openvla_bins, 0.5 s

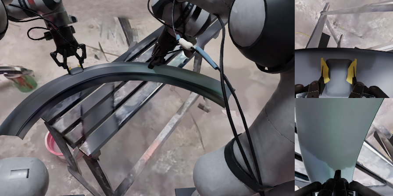R 16 -136 878, -47 61 64, 7 74 -67, 0. L -301 -117 870, 21 88 42, 86 -37 35, 52. Camera 1602, 4 -63 -78

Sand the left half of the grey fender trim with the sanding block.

128 128 127 128 128 128 0 93 148 112 133 117 107 31
